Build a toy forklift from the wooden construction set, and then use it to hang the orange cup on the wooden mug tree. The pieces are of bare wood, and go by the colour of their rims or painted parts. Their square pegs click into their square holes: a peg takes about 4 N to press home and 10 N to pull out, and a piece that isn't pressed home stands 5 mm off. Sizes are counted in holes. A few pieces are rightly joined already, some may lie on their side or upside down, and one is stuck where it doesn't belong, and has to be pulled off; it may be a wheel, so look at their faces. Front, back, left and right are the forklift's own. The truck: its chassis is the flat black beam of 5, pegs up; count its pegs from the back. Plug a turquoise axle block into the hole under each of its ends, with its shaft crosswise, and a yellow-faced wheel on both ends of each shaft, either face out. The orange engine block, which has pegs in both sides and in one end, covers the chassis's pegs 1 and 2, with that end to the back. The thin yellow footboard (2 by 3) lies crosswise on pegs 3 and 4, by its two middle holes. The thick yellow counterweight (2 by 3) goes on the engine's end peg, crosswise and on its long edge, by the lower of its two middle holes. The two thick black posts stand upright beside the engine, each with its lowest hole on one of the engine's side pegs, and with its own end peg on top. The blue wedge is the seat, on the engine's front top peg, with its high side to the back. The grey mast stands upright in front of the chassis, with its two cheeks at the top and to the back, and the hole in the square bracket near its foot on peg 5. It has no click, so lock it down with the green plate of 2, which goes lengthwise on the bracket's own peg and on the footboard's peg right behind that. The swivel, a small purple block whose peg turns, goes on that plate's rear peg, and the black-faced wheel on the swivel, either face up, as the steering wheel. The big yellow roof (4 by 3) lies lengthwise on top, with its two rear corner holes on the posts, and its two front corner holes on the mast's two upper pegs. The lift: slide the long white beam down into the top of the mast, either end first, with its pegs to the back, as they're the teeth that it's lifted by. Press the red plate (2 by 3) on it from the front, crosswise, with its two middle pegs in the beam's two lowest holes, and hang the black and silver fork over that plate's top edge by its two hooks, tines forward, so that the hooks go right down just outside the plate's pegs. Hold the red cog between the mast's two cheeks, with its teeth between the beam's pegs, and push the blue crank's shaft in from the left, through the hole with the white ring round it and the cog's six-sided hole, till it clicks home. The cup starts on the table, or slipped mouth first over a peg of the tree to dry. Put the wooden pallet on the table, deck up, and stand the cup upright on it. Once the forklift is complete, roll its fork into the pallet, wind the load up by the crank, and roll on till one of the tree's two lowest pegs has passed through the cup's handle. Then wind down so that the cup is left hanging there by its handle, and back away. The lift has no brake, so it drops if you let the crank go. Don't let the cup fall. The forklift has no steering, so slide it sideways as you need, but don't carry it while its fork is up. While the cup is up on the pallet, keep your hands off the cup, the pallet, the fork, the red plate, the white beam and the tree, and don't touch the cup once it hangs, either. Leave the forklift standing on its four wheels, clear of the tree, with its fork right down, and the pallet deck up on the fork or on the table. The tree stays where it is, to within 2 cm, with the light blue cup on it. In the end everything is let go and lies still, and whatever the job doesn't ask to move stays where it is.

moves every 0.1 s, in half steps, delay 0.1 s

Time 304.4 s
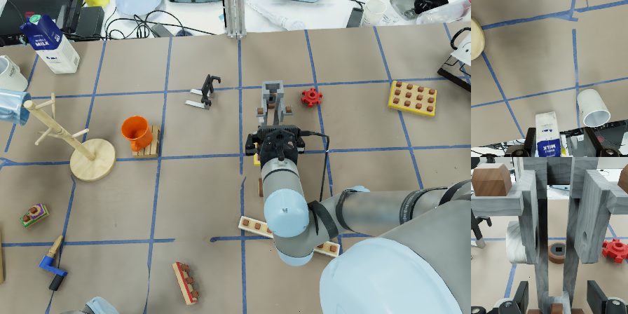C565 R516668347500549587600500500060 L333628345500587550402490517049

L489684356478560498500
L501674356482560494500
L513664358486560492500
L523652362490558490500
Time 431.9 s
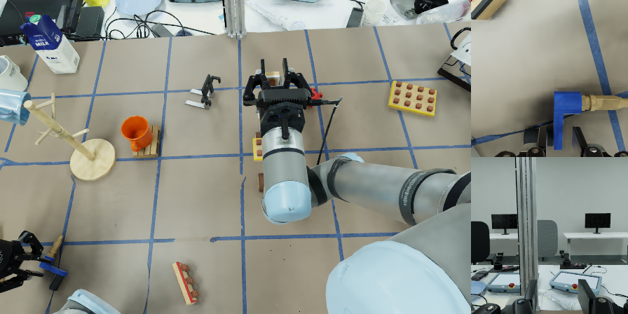C565 R515620360499500600600500501043 L374686264521597492534500594028

L504516500
L504514500
L504514500
L504512500
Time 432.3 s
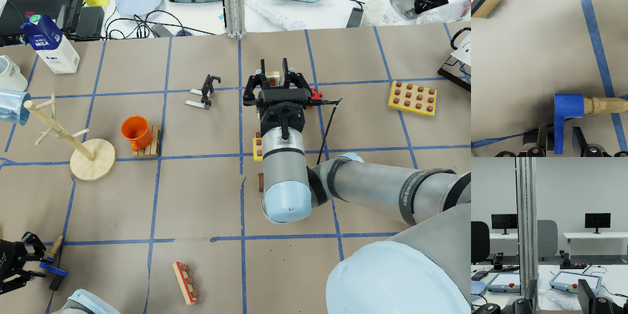C565 R515620360499500600600500501043 L374688264521597492534500594028

L504512500
L504510500
L504510500
L504508500
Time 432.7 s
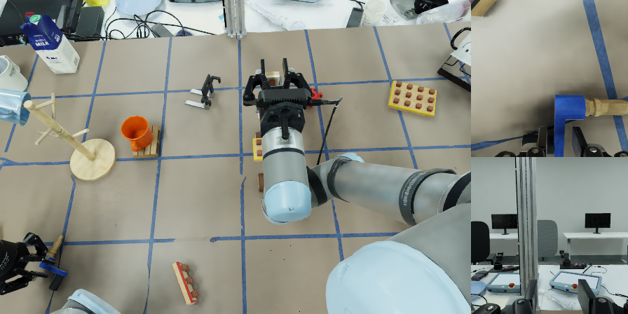C565 R515620360499500600600500501043 L374689263521597492534500594028

L504508500
L504508500
L504508500
L502508500
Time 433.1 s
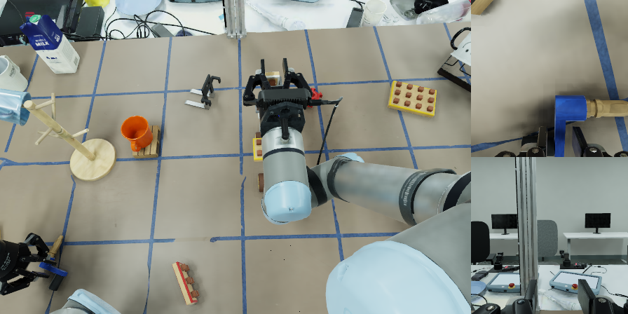C565 R515620360499500600600500501043 L375690263521597492534500594028

L502508500
L502510500
L502508500
L502506500
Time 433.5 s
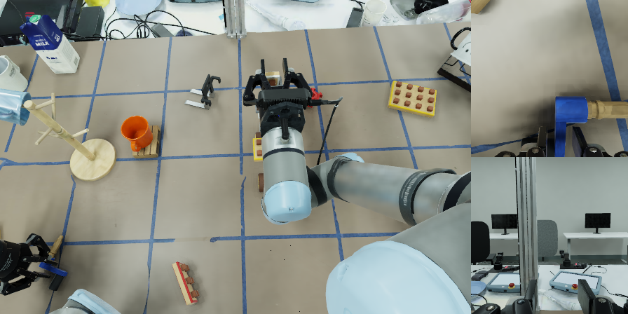C565 R515620360499500600600500501043 L375691263521597492534500594028

L502504500
hold
hold
hold
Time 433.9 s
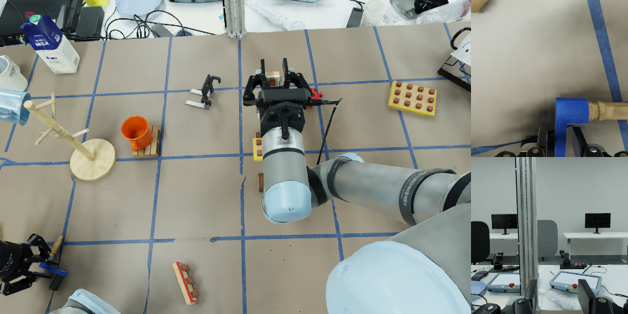C565 R515620360499500600600500501043 L375692263521597492534500594028

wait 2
L500500502500500500472
L500500500500500500472
L500500500500500500472
hold
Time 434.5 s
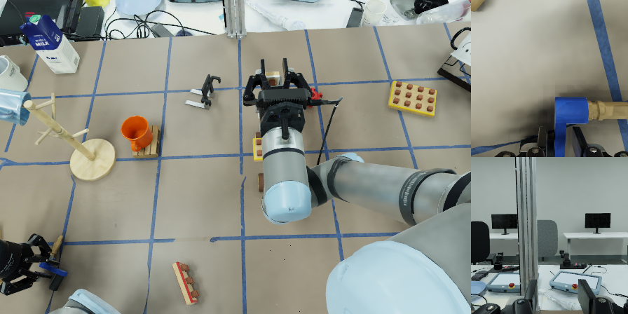C565 R515620360499500600600500501043 L375692263521597492534500594025

L500500500500500500479
L500500500500500500490
L500500500500500500490
L500500500500500500490
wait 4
L498464500
L498428500
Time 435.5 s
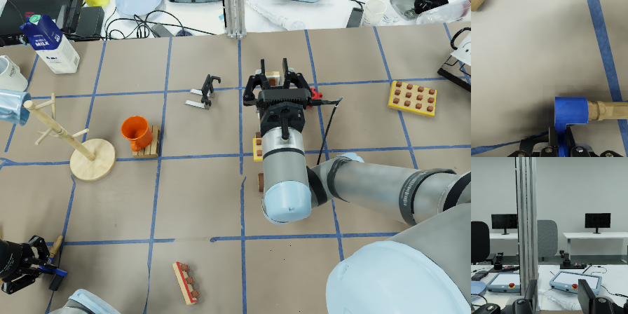C565 R515620360499500600600500501043 L375692263521597492534500594010

L496430500
L496442500
L498464500
L498480500
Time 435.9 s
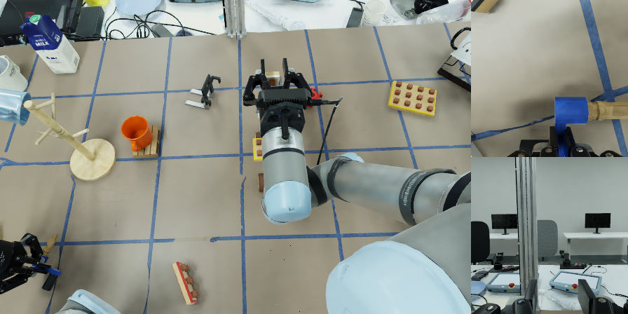C565 R515620360499500600600500501043 L375685263522597492534500594010

L498490500
L498494500
hold
hold
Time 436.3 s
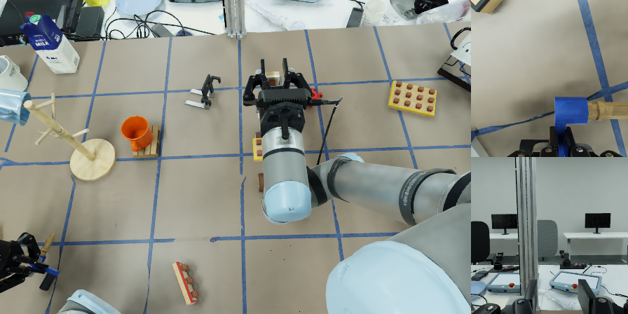C565 R515620360499500600600500501043 L375683263521597492534500594010

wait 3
L506498508
L526484530
L559466557
L599444587500500502490
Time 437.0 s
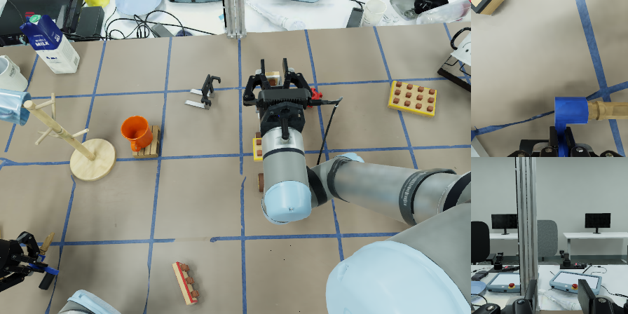C565 R515620360499500600600500501043 L376682264521597492534500594010

L637424605
L669410608
L687404598
L683410576
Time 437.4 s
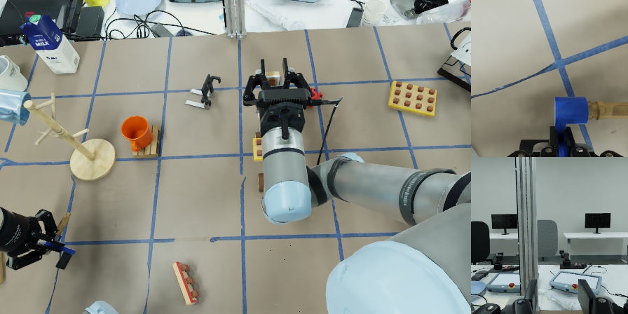C565 R515620360499500600600500501043 L390674276520598492534500594010

L653428552500500498490
L606450531
L566470515
L536484508
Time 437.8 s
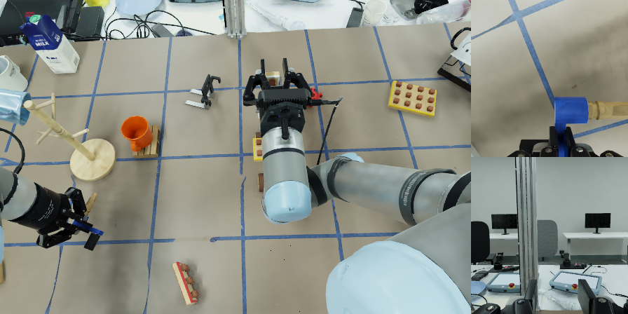C565 R515620360499500600600500501043 L408665284520598492534500594010

L518492504
L510496502
L506498500
hold
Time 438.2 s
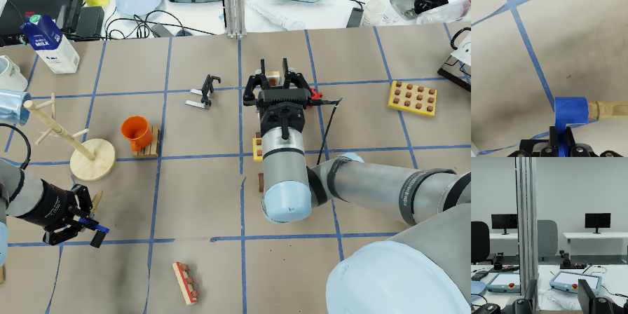C565 R515620360499500600600500501043 L411664284521598492534500594010

hold
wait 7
L508506510
L534518534
L577538567
